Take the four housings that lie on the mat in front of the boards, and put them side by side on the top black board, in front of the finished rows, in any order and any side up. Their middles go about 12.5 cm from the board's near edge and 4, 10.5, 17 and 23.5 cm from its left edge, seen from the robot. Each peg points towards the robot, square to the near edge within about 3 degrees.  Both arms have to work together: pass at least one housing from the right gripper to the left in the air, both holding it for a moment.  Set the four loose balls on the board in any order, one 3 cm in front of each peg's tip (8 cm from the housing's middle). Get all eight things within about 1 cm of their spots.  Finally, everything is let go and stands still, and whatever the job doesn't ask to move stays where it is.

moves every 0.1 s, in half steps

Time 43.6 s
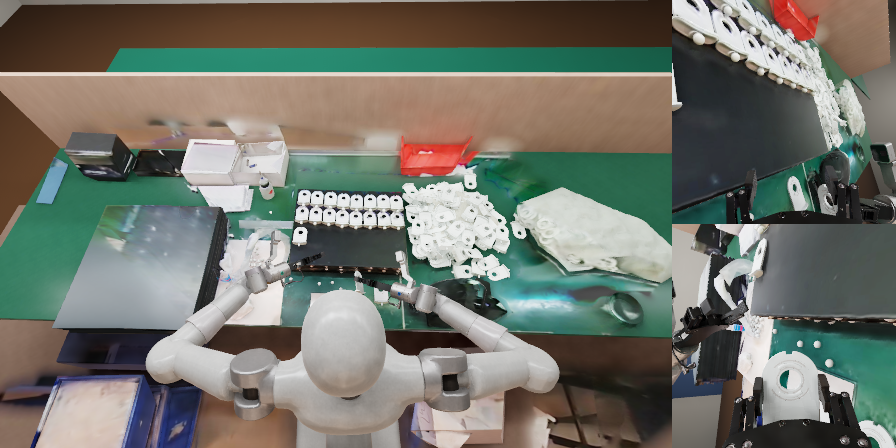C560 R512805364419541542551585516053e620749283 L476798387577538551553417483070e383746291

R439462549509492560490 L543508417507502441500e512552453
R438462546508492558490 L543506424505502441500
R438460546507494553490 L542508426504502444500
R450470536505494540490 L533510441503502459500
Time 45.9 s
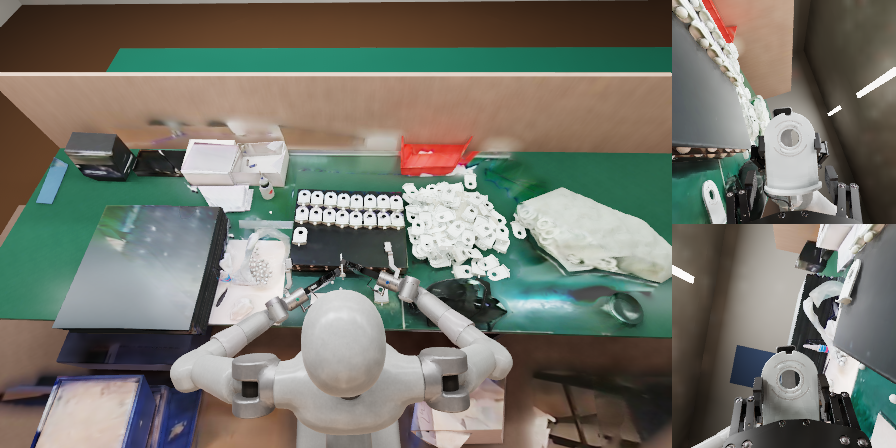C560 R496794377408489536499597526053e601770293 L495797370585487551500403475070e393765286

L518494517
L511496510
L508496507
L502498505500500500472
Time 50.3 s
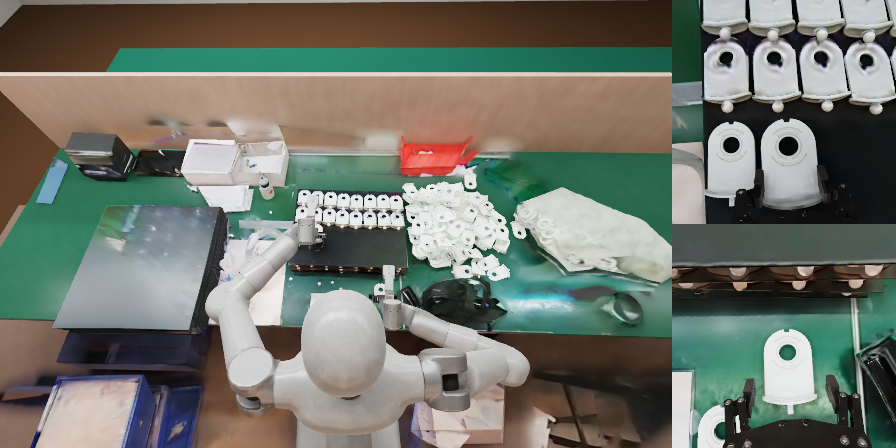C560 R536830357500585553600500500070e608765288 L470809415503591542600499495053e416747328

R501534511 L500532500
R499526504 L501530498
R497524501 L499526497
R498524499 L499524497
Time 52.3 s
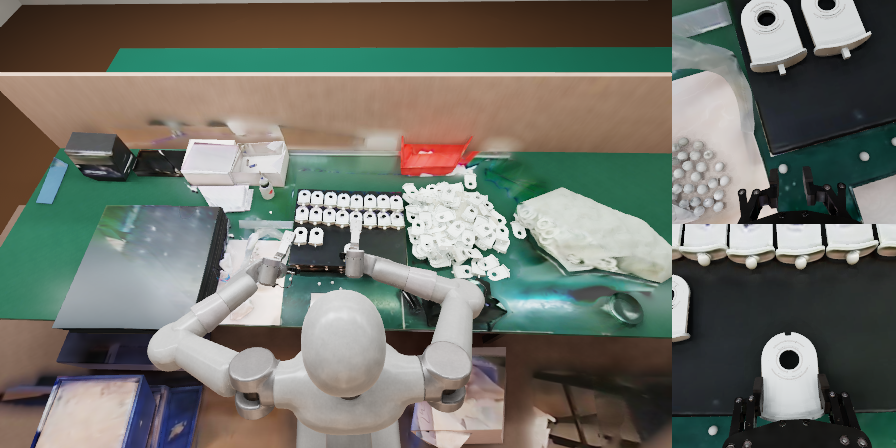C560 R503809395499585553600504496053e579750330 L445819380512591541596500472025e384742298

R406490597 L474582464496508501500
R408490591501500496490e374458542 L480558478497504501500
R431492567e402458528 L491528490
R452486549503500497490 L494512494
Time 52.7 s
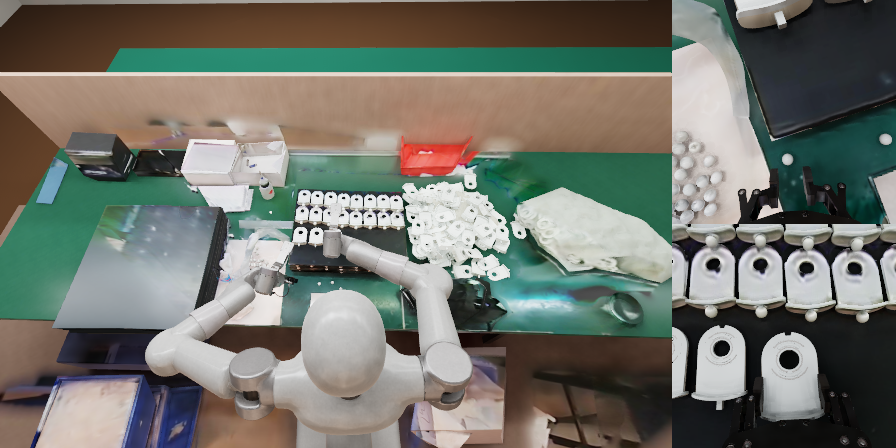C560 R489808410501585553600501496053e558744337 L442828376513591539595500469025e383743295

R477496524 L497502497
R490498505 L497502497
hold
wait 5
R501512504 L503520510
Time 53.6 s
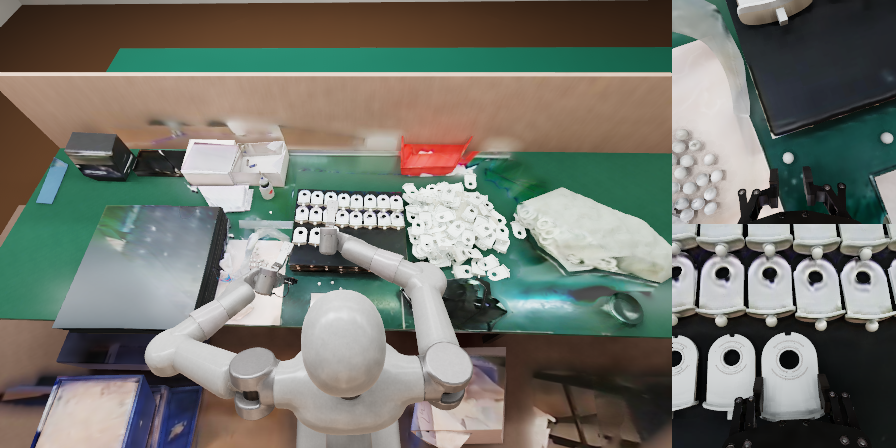C560 R486808413501585553600501496053e553743338 L442829377513591539595500469025e383744295

R502526507 L505538516
R502530505 L509540511
R501530498 L505530510
R499526497 L503524510
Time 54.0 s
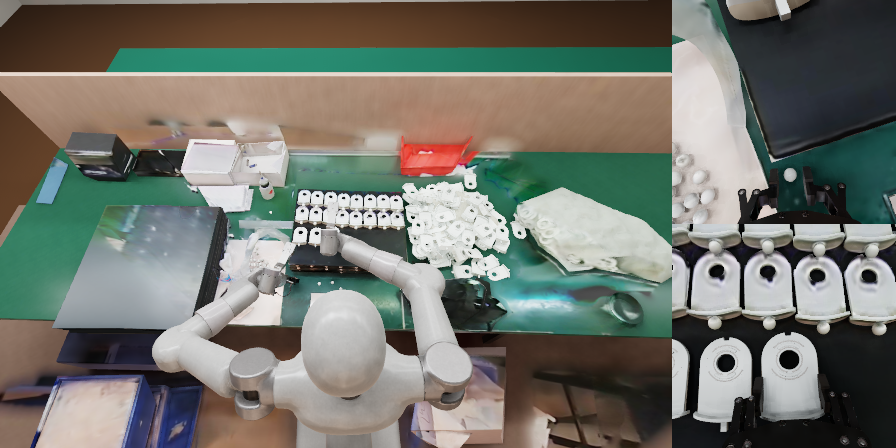C560 R486813415502585553600501496053e552744337 L443836379513591539595500469025e386747298

R499526497e491494501 L504522508
R501518498501502498514e492490504 L503514503498500499476
R503502503501502498506 L502506501498500499476
R500502500 L502502501500500500487
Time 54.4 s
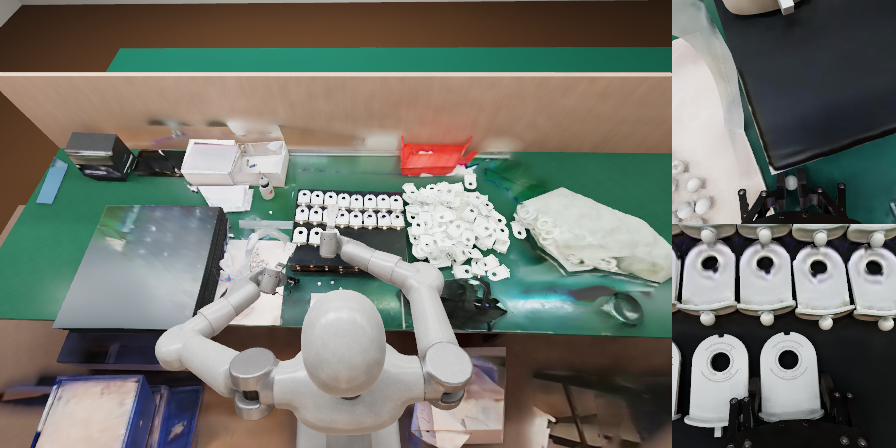C560 R486816414502585553600500495060e552743338 L443838380513591539595500469011e387748299

L502502501500500500490
R497474501 L502474501500500500490
R500450500 L502448501500500500490
R505444485499498502500 L502412505
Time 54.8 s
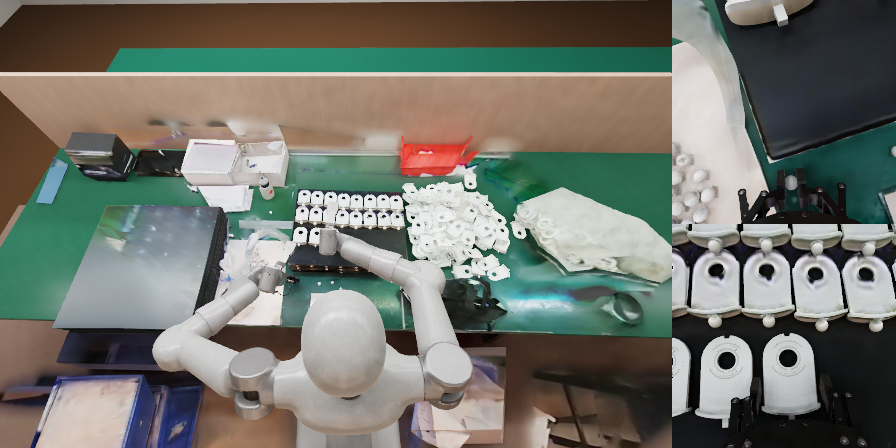C560 R486811414503585553600500495059e552741338 L443834379512592538595500469011e386746298

R513452467499496502500 L503394503
R528482431495494502508e574490500 L514392522e494484504
R539506403492492506508e592500491 L523398539e509492522
R551520388490490505505 L541434573
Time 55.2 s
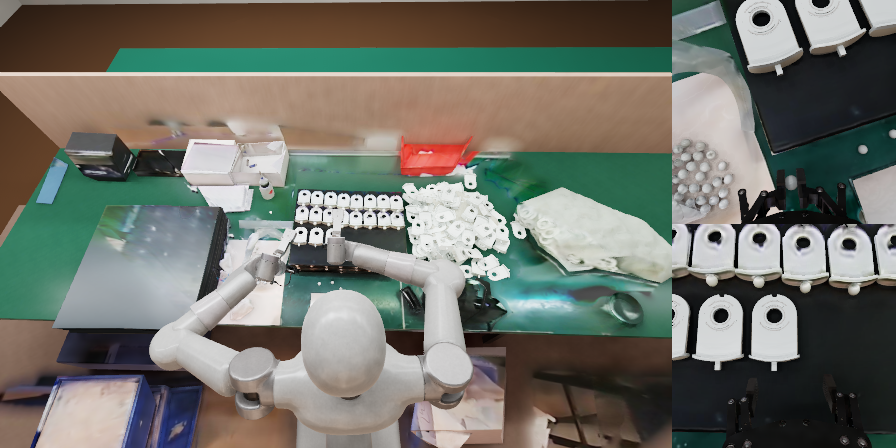C560 R490806401498587550600502499065e566740338 L445814381512592537595500470011e385742299

R554526379488490504500 L546468602
R553528374488490504500 L539488583
R553528376488490504500 L527492558
R553528376488490504500 L512498527
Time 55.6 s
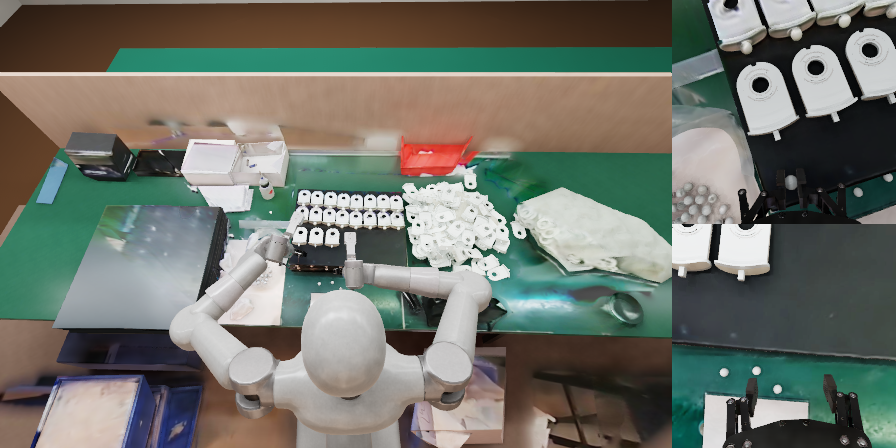C560 R500810376491590543600506507066e584743332 L452810397512591539595500470011e394745311

R553528376488492504500e574494462 L505498510e500478513
R549540380487498500500e555496468 Le495474509
R549550386489502494500 L496494505
R543562392491506490500 L499496502
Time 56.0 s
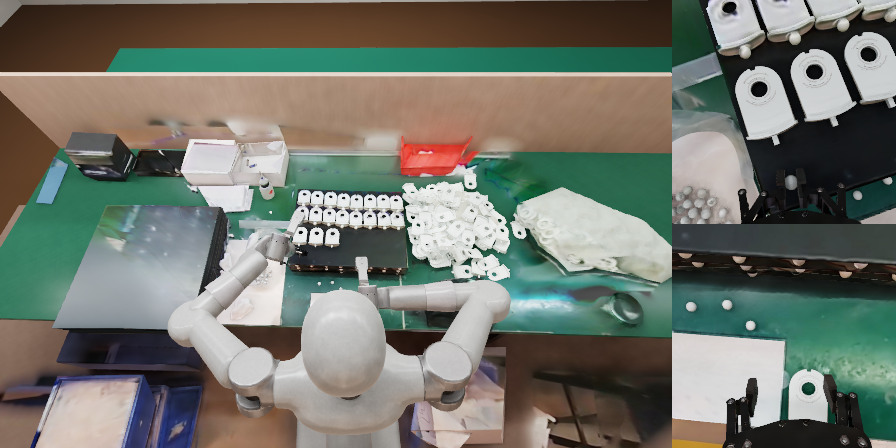C560 R511819350492593536600506508066e595743325 L453810398513591539595500469011e394742313

R539570397489510488500
R525554422491508490500e482494515
R514532452496504494500 Le496480505
R504512482 Le496480505
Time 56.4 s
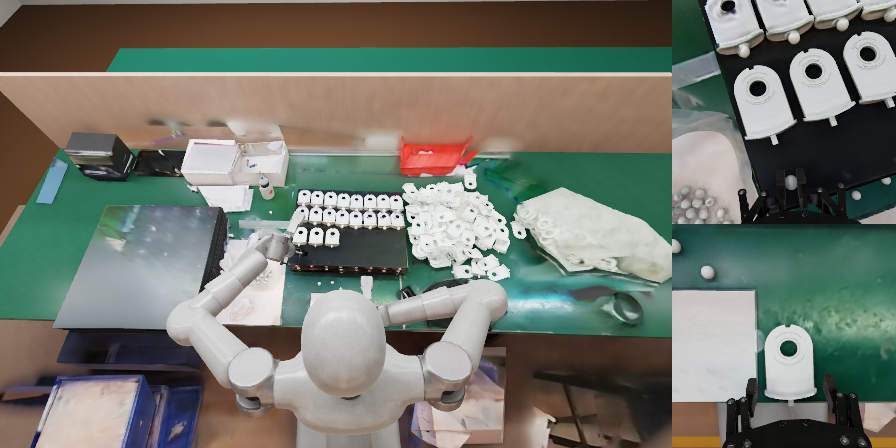C560 R517828337499595532600500502066e594745325 L453811398513591539595499470011e394740314

R501506492e494494506 L497496503
R499502496e496492507
hold
hold
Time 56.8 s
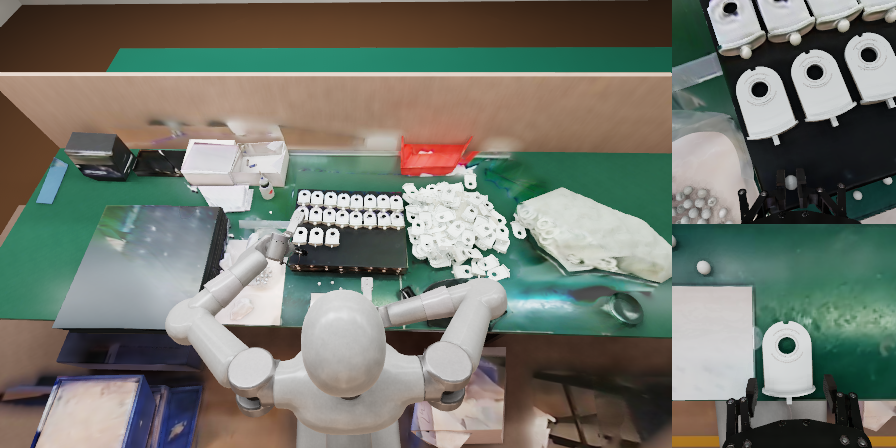C560 R517829335499595531600500502066e594744326 L453810398513591539595500469011e394740314

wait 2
R500516506 L501516504
R502532513 L501532509
R506536513 L501536503
R505530504e487488514 L501532496
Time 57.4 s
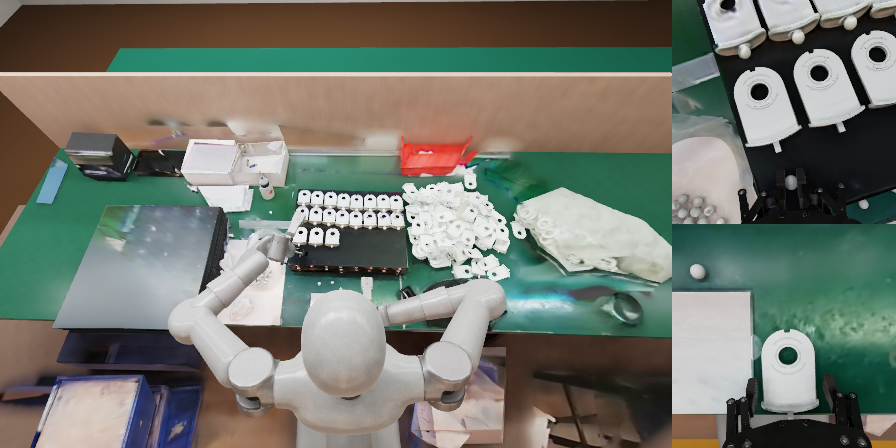C560 R517834337499595531600501502066e593745326 L453815400513591539595500469011e395741315

R503526499e483482518 L501518496498500499514
R501518509 L501510496498500499512
R498512506500500500494 L501504498500500500509
R497504503498502499494 L503502499e499488504
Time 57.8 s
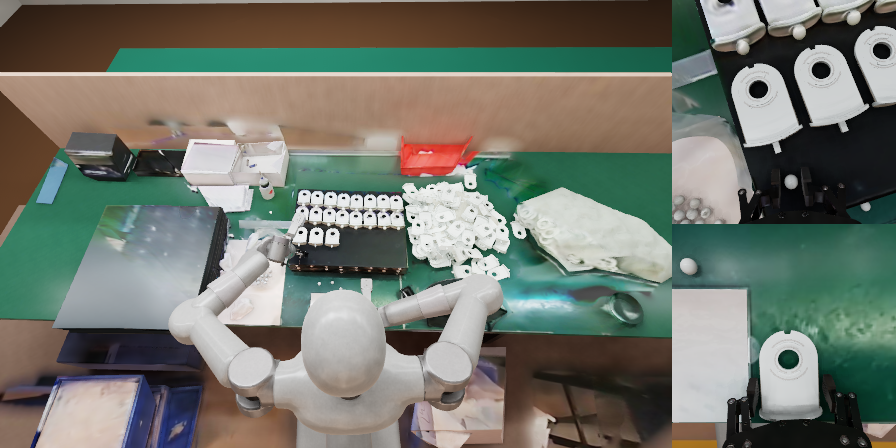C560 R517837337499595531600501502063e591743328 L453817399513591539595499470022e395741314

R498502499498502499478e487486513 L503476497e494478504
R500502500500500500481e487482514 L501446496
R501472509503498499488 L520460473
R500446506502500501490 L539488448
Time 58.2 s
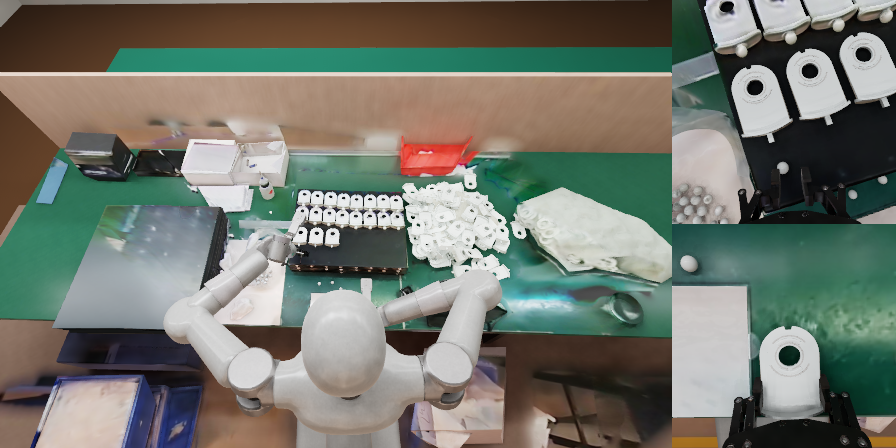C560 R517834337499595530600500502054e590739330 L456810396512591539595500470022e393738314

R491432539507500504490 L559524414
R489430568511502506490 L567546396
R485428599514504509490 L567570396
R482430614516504510490 L559582408
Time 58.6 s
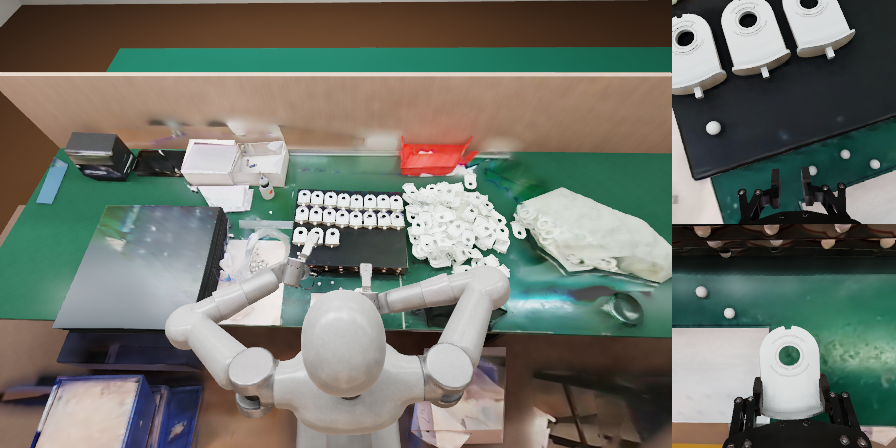C560 R514821350495593536600505501054e592732331 L468819378512591540596500470022e393744311

R484438628515506507490 L542572434
R482444627513506506490 L526556456e513540487
R479458630504504501490e479500512 L511526480e508526490
R479474630497504497490e460514518 L505510491
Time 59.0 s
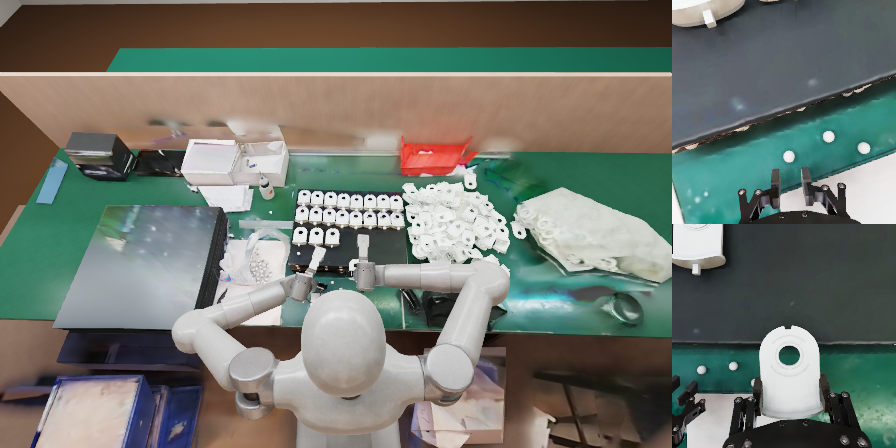C560 R510810377494591541600507499054e589728333 L472828370513591539595500469022e395750309

R479488630491506495490
R476494627489504494490
R476488627492504493490e413522525
R476488621492504493490e402532520
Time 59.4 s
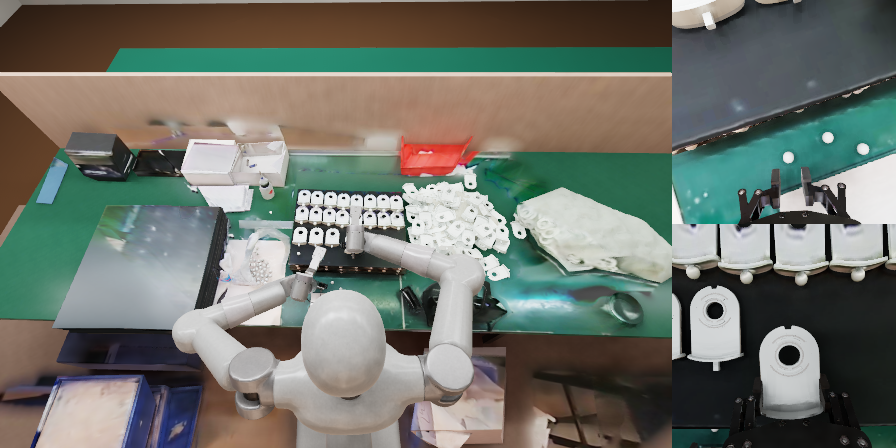C560 R506808403499594534600502497054e574730339 L473828370513591539595499469022e396750309

R479502580491502497490
R484502552494502498490
R493500527
R497496509e488516498
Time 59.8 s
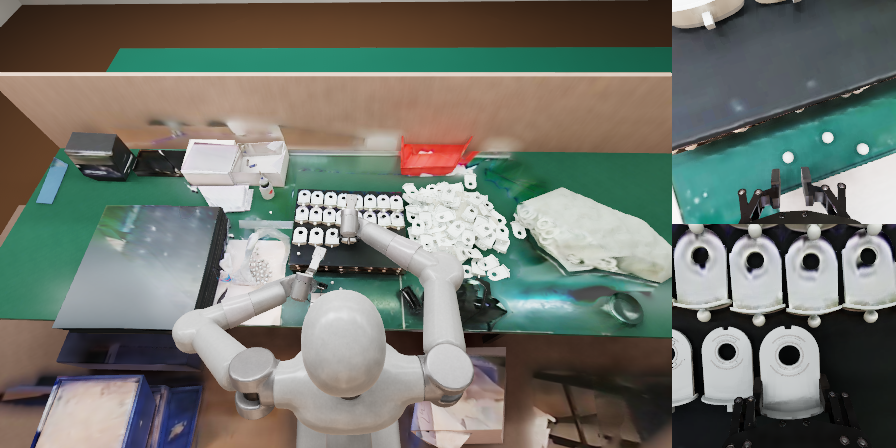C560 R503808412501595531600500496054e563732340 L473828370513591539595499469022e396750309

Re499516497
R499508496
R501506498
R503504499
R503504499
R503504499
R503504499
R503504499
hold
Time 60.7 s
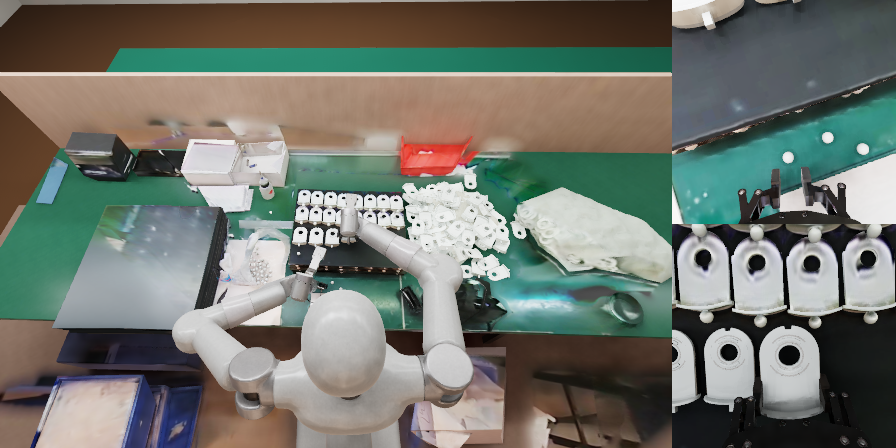C560 R503808412501595531600501496054e563734340 L473828370513591539595499469022e396750309

hold
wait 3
R500514500 L502520507
R498528499 L505540516
R499532497 L506540513
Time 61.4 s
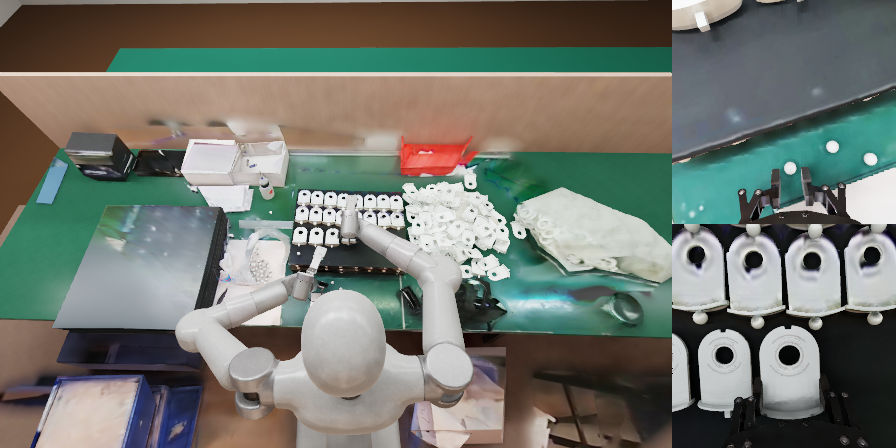C560 R503811412501595531600501496054e562736340 L473833373513591539595500470022e397752310

R497526497e491534490 L504532508
R499522497e492536491 L504526508
R494528492 L502524505
R497516497498500499514 L502514501500500500479
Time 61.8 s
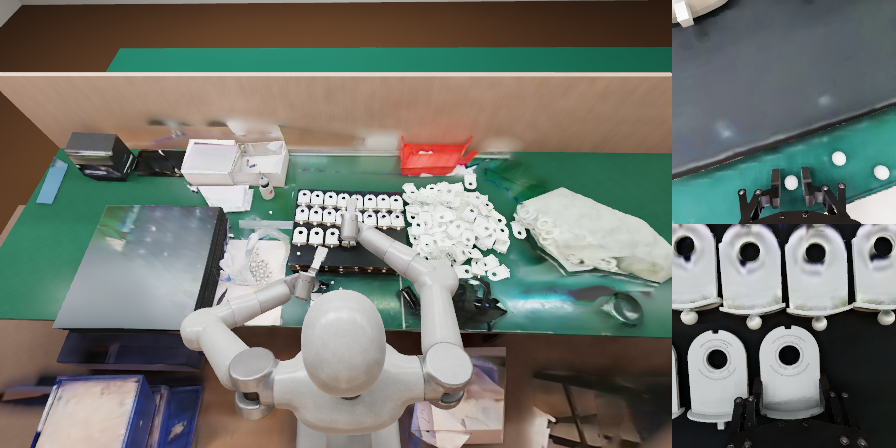C560 R504816412501595531600500495055e561740338 L474837375513591539595500470017e400754311

R498504499500500500506 L501508498500500500479
L501504498498500499489
L501502498498500499490
R498472499 L501474498500500500490
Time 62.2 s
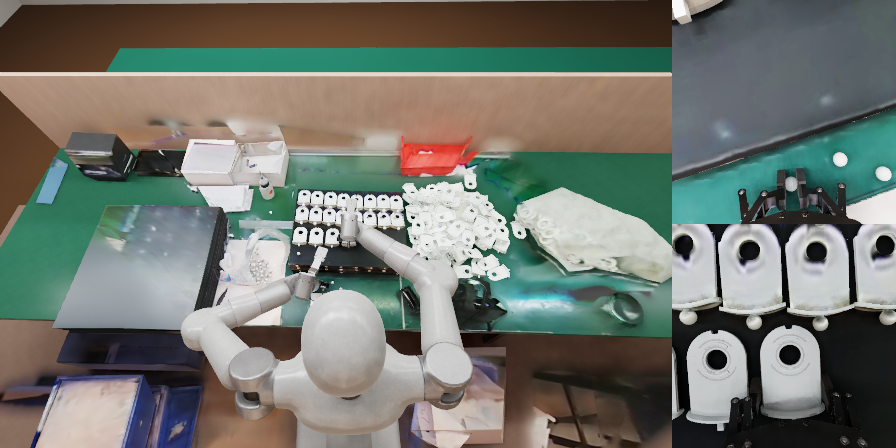C560 R503816412501595531600500495059e562741338 L474837374513591539595500470011e399753311

R498446499e506496500 L499448497500500500490
R493444478503496503500e529504495 L471424509505500498490
R486464449504494506500 L444416515507500498490
R484502404504488508465 L415412520509498499490e437454449
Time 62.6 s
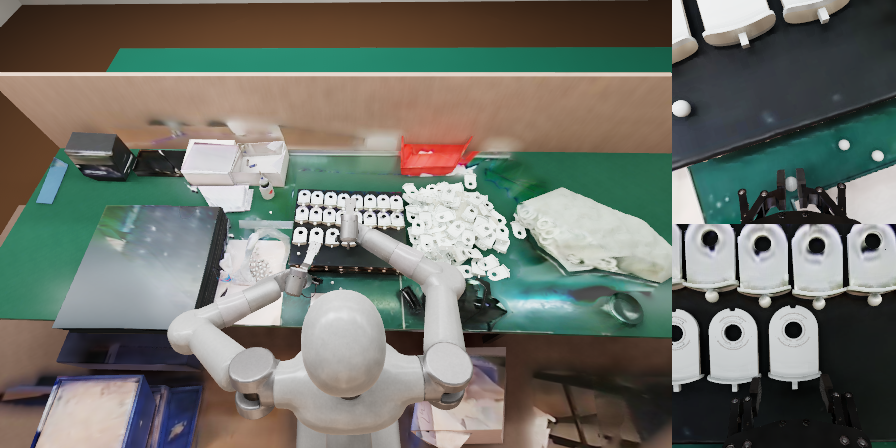C560 R501807404498594533600503499053e568742337 L466823375513590541595500469011e392747307

R481526375507482511465 L404408522510498497490e435450436
R484546361506480508477 L399416518510498497490
R483552359504480506494 L403418518510498497490
R482568371505480498500 L427436515507498498490
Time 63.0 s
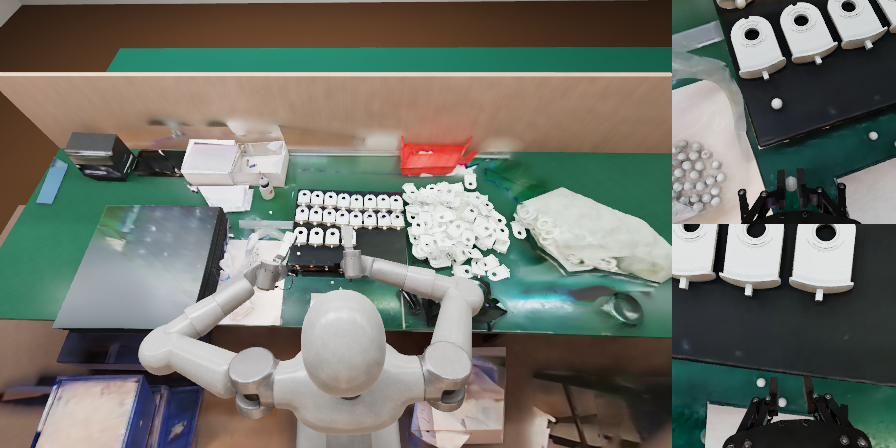C560 R497815379489592538599507512025e581750330 L447807379515588546595499470011e381737295

R484584385505482491500e503524486 L449456512506498500490
R487572415503486491500e489508501 L479478506
R491550446503488491500 L493490502
R493522477502494494500
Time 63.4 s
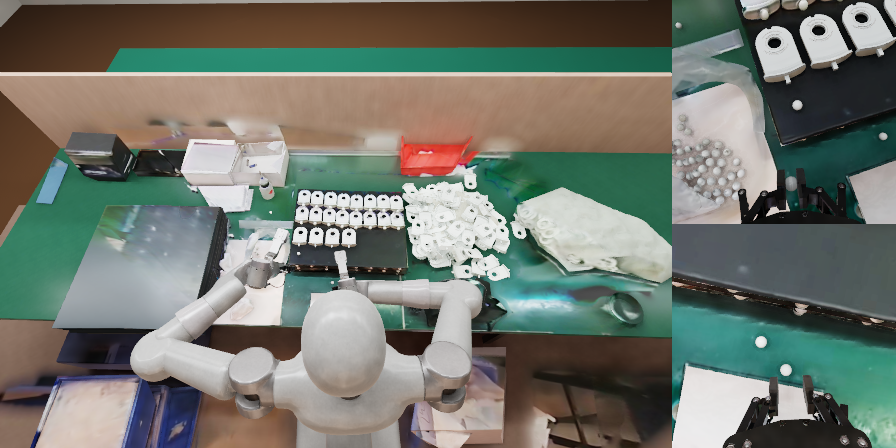C560 R496828364491591540598500521025e580753329 L443803380515587548596500471011e379734292

R495506490
hold
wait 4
R497520508 L521506513498500499490
R496540518 L540512526496500501490
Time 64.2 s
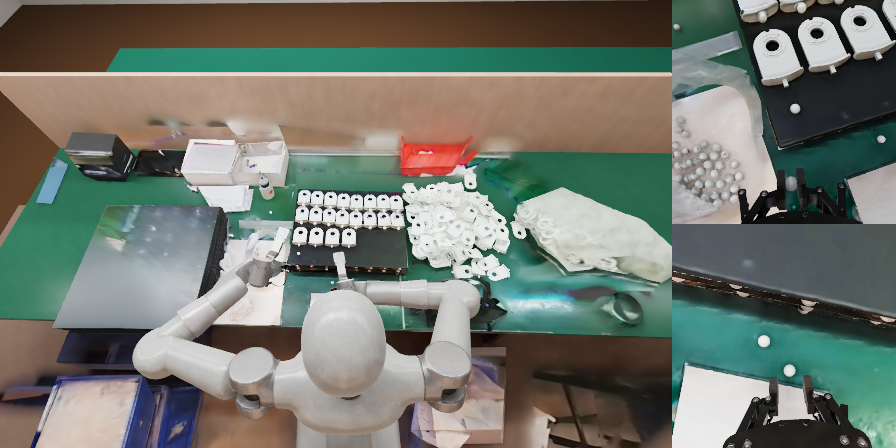C560 R495830365491591540598500521025e579754329 L445803381515587547596499471011e381735295

R497540514 L571518545493502502490
R499532508 L588524557490502503490
R498526506e492488510 L598524559491504501490
R498524506e492486512 L593524557493502502490
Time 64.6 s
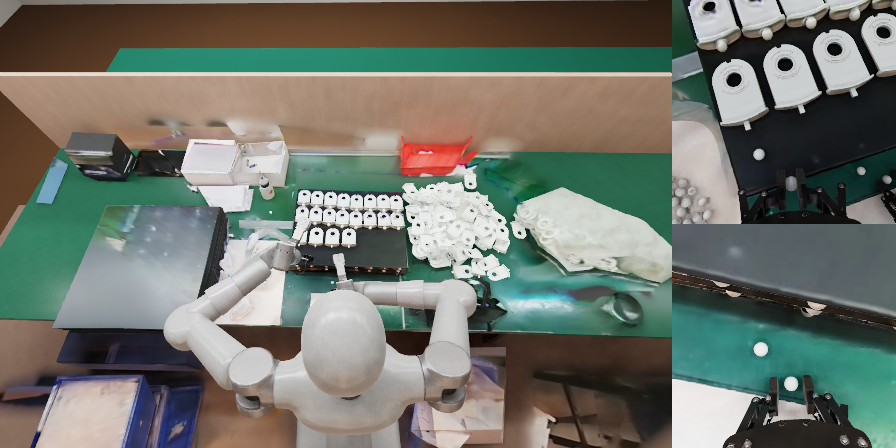C560 R494837366491592539598500521024e577754329 L462808393514590542595499470011e393742312

R501508511502500501476 L568518542493502502490
R500502506502500501476 L545512528
R501502503502500501488 L518508517
R500502500500500500491e499484510 L508506503
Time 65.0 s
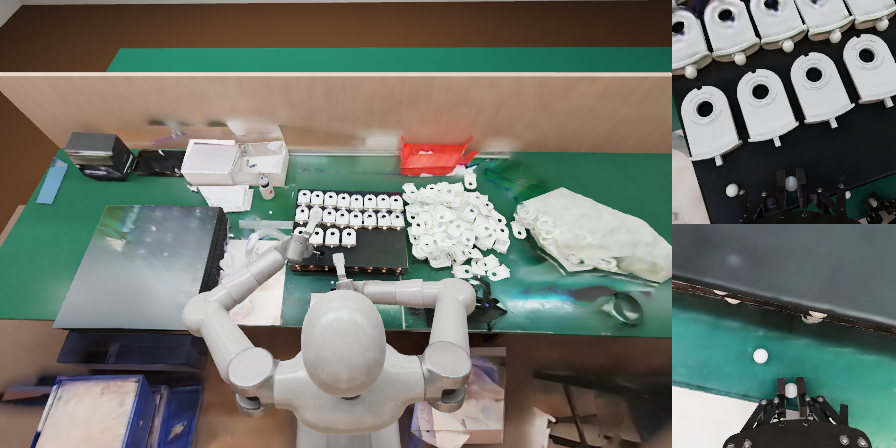C560 R494838367491591540598501521011e576753330 L470810398514591539595498469011e402744320

R500476500500500500491e503472516 L498504499
R501448503500498500491
R504420520
R509406537
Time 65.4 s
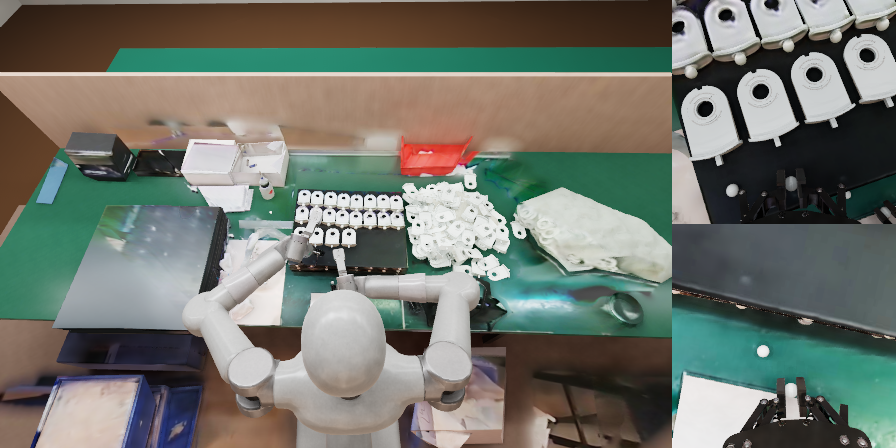C560 R494830367491592538598501522011e577748332 L470810398514591539595498469011e402744320

R514400564
R520402583 Le500488506
R528432603 Le500486506
R530460612
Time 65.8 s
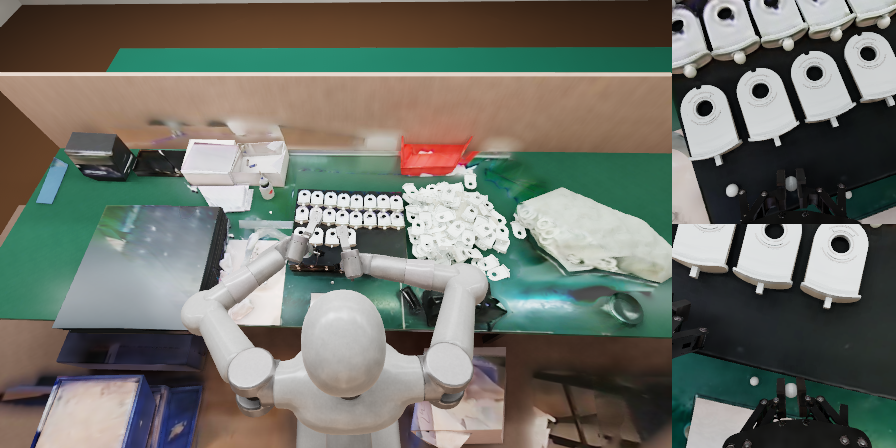C560 R499812385490592539597501523011e580738335 L470810398514591539595499469011e402742320

R526482585
R516488558
R506494527
R502496511
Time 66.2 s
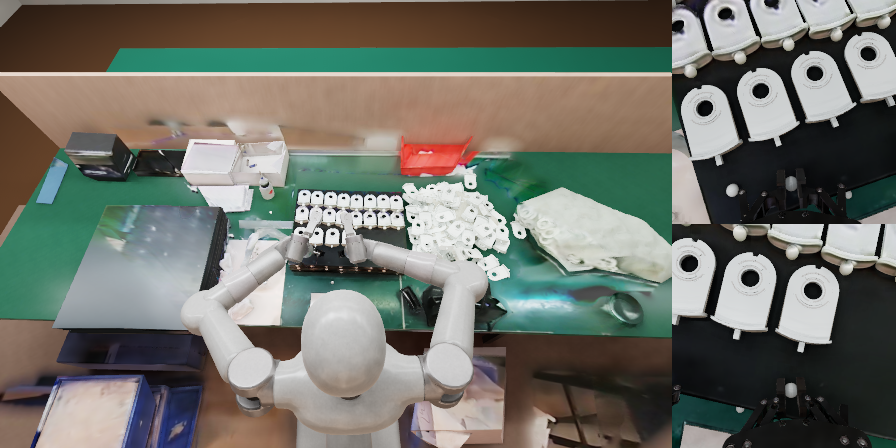C560 R502810395491592539598501522011e580735336 L470810398514591539595499469011e402742320

hold
hold
R498514506 L501514504
R499528508503500499491 L500530506499500502490
R501534503 L501536503
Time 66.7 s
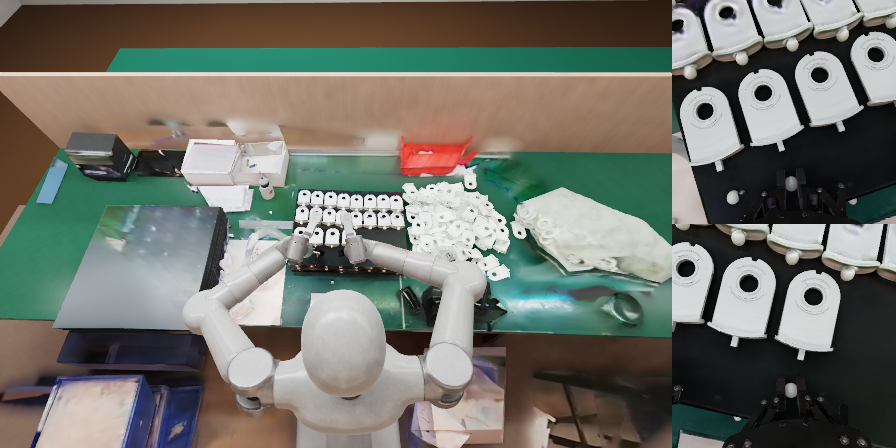C560 R502813396491591540598500522011e579736336 L470813399513591539595500469011e403743321

R501532498 L503534497
R501520498500502500514 L501518496498500499514
R501510496500502500513 L501508496498500499513
R499502497500500500509 L503502499500500500509
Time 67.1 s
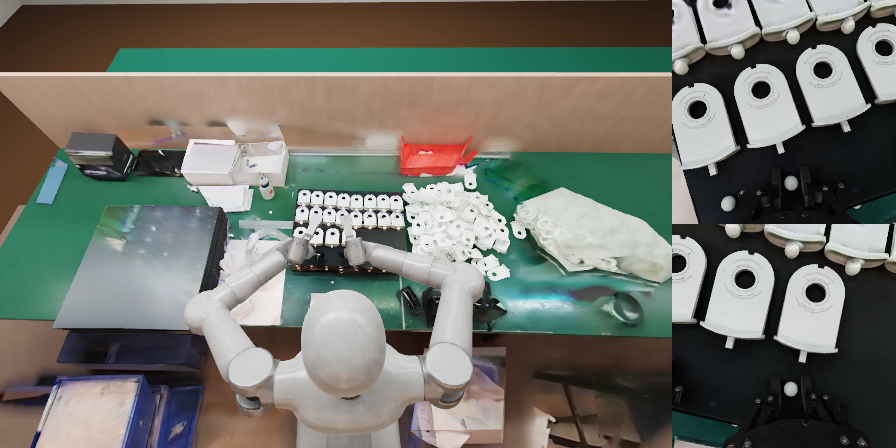C560 R502816396491591540598500521021e578738336 L470816399513591539595499469021e403744321

hold
R503474497 L504474495
R506446496 L504448493
R542444487 L522454472
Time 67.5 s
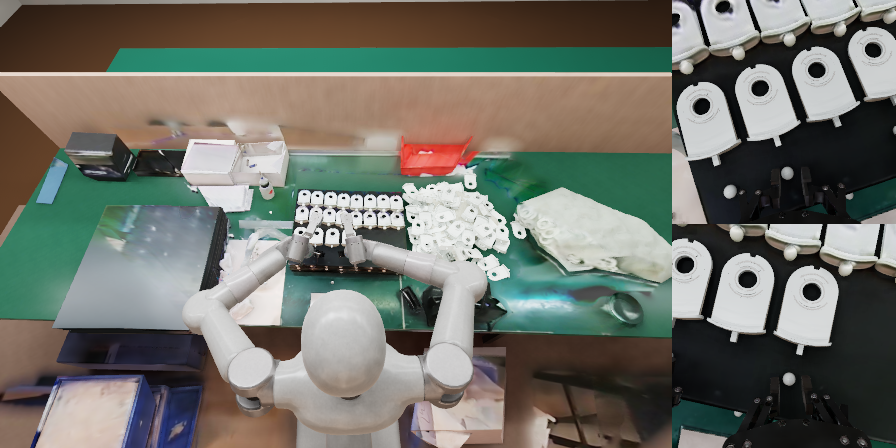C560 R503810395491591540598500522022e582735335 L471811397513591539595499470022e403743321

R581458473506498502500e589492461 L539476441
R617474462506500500540e617496436 L556514409
R631488452506502502540 L563538395
R636490447506502502536 L556574403
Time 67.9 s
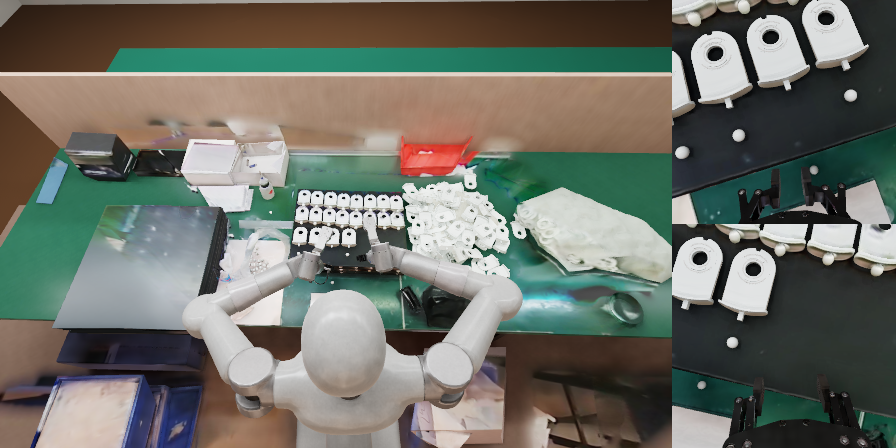C560 R525804387489589545597501523058e602733322 L481814381513591540596500470022e402747319

R638488448506502502517 L547594425
R632490448504500499507 L528582448
R631492450504502499500 L519560464
R598494461 L507530485
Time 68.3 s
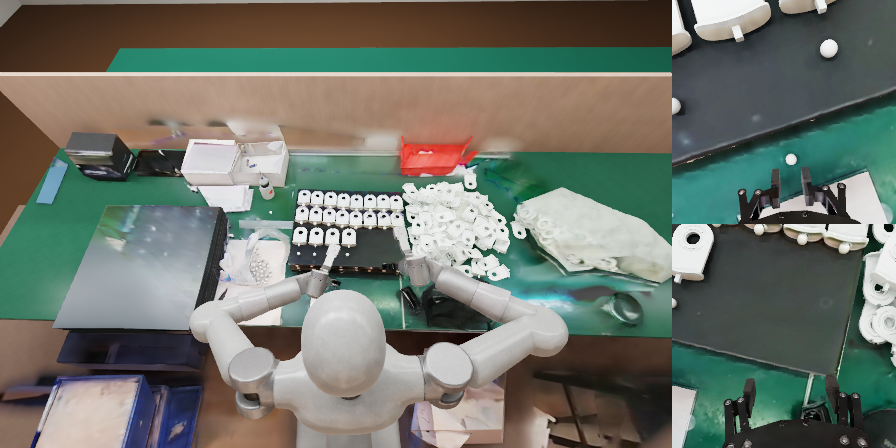C560 R549801378488587548597501523070e620727302 L486828372513591539595499470022e405754316

R571498471502502501500 L503512491
R531500483
R514504490
R499502496
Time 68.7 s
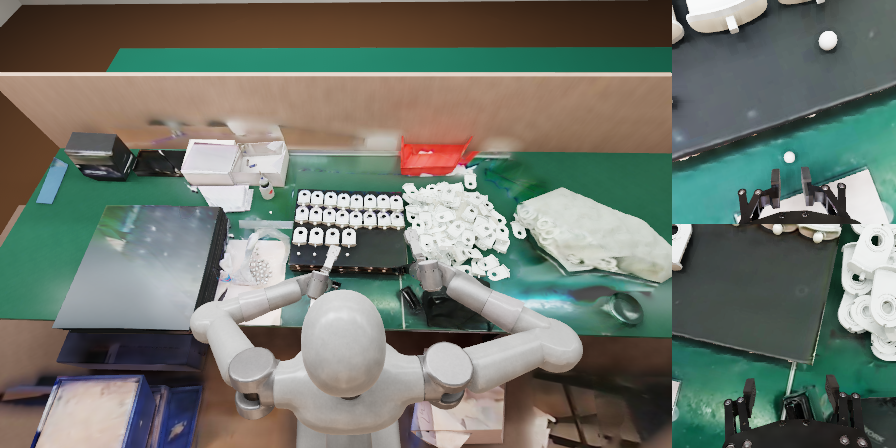C560 R556801376488586549597501523070e624725294 L486828371513591539595499469022e406755316

R499502496
R499502496
R499502496
R499502497
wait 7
L503520510
L507540517
L504542512
L501532509
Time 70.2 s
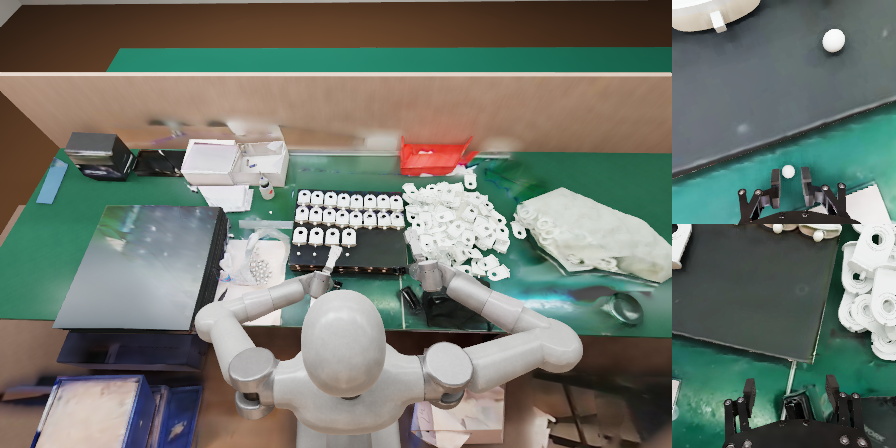C560 R556801376488586549597501523070e624725294 L487834374513591539595499469022e408756317

L501524509
L499524508
L499516504499500502479
L498508499499500502479
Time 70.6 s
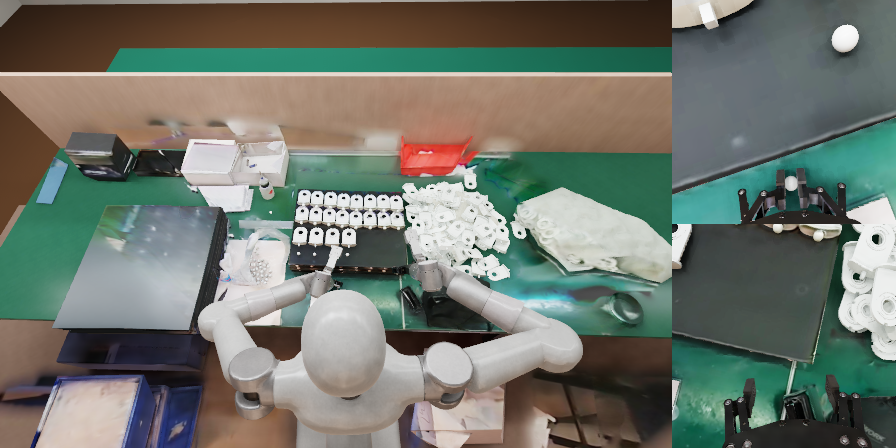C560 R556801376488586549597501523070e624725294 L488838376513591539595499469012e410757317

L500502500500500500489
L498502499500500500490
L498478499500500500490
L498454499499500502490
